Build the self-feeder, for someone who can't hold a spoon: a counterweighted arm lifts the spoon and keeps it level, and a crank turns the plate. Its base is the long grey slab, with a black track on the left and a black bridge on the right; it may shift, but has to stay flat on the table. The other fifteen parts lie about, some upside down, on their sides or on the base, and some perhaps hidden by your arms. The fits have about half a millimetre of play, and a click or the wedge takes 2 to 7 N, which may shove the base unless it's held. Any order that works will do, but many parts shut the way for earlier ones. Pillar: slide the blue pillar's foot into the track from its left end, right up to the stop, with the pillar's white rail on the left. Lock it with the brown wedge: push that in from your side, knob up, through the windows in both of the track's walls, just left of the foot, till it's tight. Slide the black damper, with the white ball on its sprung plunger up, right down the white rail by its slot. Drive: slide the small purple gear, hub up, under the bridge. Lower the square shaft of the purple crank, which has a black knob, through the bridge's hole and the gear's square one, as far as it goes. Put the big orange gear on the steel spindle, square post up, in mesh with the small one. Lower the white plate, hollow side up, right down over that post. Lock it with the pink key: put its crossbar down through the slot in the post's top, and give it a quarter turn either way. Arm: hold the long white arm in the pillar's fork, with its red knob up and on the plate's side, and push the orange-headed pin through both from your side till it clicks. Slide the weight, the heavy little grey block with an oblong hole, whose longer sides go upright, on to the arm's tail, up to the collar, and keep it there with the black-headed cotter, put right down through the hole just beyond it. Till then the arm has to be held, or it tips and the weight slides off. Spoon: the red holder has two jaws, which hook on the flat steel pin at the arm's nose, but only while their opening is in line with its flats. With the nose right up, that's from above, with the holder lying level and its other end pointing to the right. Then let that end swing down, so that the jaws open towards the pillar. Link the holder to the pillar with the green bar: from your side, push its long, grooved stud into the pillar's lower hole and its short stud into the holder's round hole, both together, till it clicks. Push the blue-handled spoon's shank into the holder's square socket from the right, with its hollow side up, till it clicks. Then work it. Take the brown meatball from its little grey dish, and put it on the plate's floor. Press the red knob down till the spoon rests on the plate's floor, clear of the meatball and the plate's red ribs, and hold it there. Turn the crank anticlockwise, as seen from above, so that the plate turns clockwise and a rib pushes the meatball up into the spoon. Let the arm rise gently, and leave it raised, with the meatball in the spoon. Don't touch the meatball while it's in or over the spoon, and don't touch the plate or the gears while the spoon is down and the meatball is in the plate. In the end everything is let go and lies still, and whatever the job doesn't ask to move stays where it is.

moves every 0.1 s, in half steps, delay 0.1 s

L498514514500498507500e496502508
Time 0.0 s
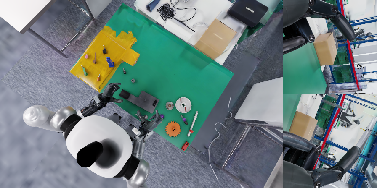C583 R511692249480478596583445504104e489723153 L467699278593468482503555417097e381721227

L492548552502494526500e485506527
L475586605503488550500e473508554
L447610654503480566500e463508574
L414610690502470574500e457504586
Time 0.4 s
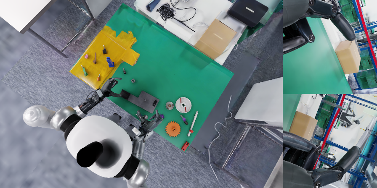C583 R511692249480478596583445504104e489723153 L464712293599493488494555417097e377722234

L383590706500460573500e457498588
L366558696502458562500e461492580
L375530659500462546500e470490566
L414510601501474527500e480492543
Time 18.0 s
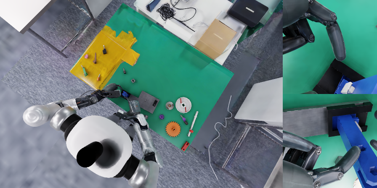C583 R469756263435571528520480596104e519721171 L458764288567570475458508410042e364721250

hold
hold
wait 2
L491504512501498502500e499500498
L471510545505492504500e495498504
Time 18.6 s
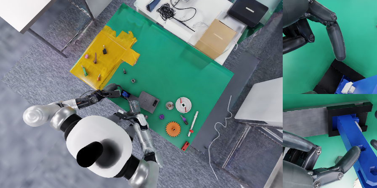C583 R469756263435571528520480596104e519721171 L458764288567570475458508410042e364721250

L444516588508486507500e491496512
L412518625510478510500e485494519
L388512649513472513500e481492522
L367502658514470512500e480490523
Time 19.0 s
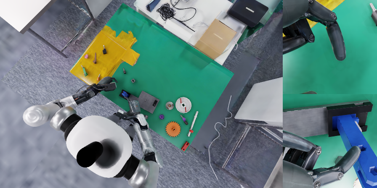C583 R469756263435571528520480596104e519721171 L445767307565574487468512406042e361720252

L353490656513468510500e478488524
L346482644512468509500e478488524
L353474623512470506500e480488523
L369472598510474503500e483490518
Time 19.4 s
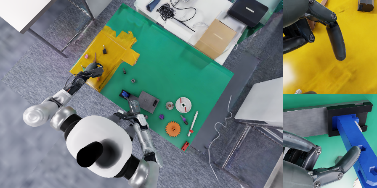C583 R469756263435571528520480596104e519721171 L415764336561579508488519403042e357718256

L397474569507480502500e487492513
L436482542504488502500e492494509
L475492517e498498504
L495498504
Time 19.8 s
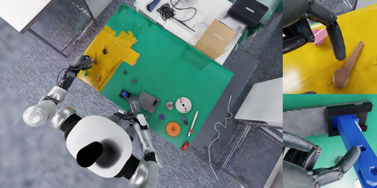C583 R469756263435571528520480596104e519721170 L398760348558579518499523403042e355716259

hold
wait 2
R500488500500500500493
R500476500500500500493
R500470500
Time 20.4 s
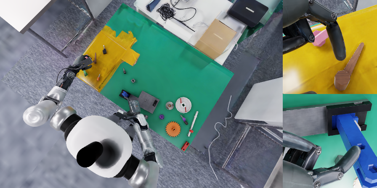C583 R469754263435571528520480596101e519721170 L397760349558580518499523403042e355716259

R501478502
R501478502
R500474500
R501470502
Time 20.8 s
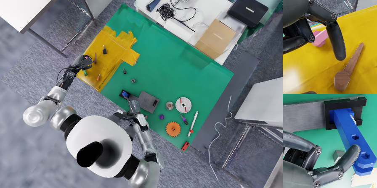C583 R468749263435571528520480596099e521721169 L397760349558579518499523403042e355716259

R503478500
R503478500
R500476500
R500470500
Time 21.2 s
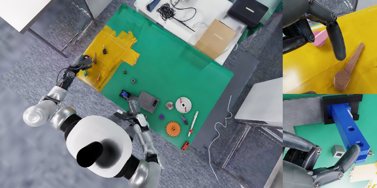C583 R468744263435571528520480596099e522720169 L397760349558579518499523403042e355716259

R500478500
R503490500
hold
hold
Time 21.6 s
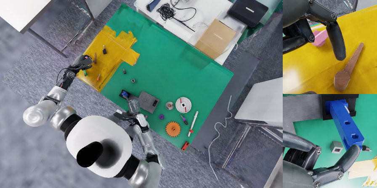C583 R468741263435571528520480596099e523720169 L397760349558579518499523403042e355716259

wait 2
R504498505502500496500e501500504
R512492519510504487500e503498510
R522482536522508476500e505496516
R528470549532512466500e507492525
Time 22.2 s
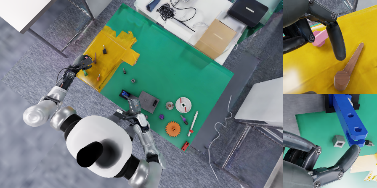C583 R471740265441573533520474594099e523720170 L397760349558579518499523403042e355716259

R534454557541514458500e508490530
R533436560549514455500e508488534
R529422558552514455500e508486537
R521410550556512457500e508486537
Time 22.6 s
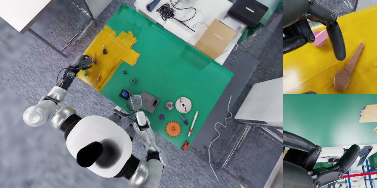C583 R478729277469573561516441579099e525718176 L397760349558579518499523403042e355716259

R510404540556510462500e508484537
R502410529552506465500e507484532
R493420518544502472500e506486528
R492438509534500479500e504490522
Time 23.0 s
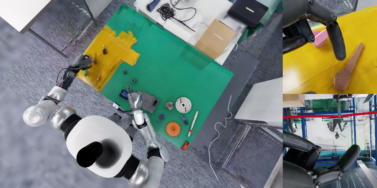C583 R481711284491549586501413550099e527715182 L397760349558579518499523403042e355716259

R492464503520500487500e503494513
R496486501508500497500e499498506
R496498501
hold
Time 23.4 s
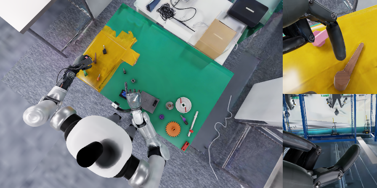C583 R480704285494539592494408539099e527714184 L397760349558579518499523403042e355716259

hold
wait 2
L502512503
L505524506500498500500
L505522506
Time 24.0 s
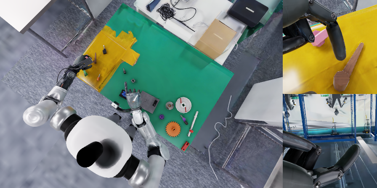C583 R480704285494539592494408538099e527714185 L397761349558579518499523403042e356716259

L505520506
L505524506500498500500
L505520504
L508520507
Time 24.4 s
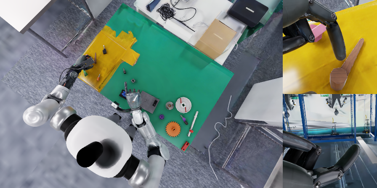C583 R479704285494539592494408538099e527714185 L398766351558579519500523403042e359717261

L506524511
L505518506
L505516506500500500488
L506518508500500500488
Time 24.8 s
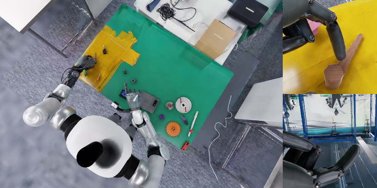C583 R479704285494539592494408538099e527714185 L399770352558579519501523403042e361717264

L506518508500500500494
L504512505500500500490
L504510502500500500489
L503506500500500500484
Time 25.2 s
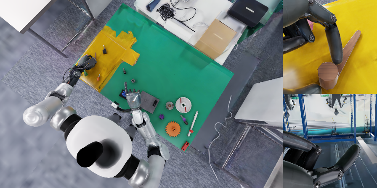C583 R479704285494539592494408538099e527714185 L400772353558579519501523403025e364717266

L500502500500500500490
L499502498500500500494
L499502498500500500494
L499502498500500500494
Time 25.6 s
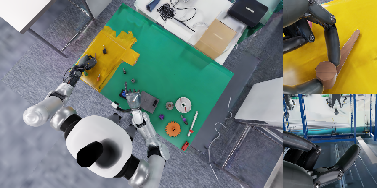C583 R479704285494539592494408538099e527714185 L400773354558579519501523403019e364717266

L499490498500500500504
L500476500
L498470501
L497470500
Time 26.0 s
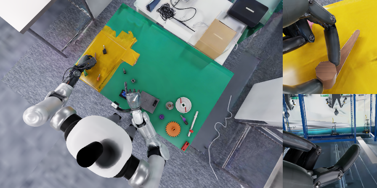C583 R479704285494539592494408538099e527714185 L401770354558579519501523403019e363717265

L496482498
L497482500
L497476500
L498480501
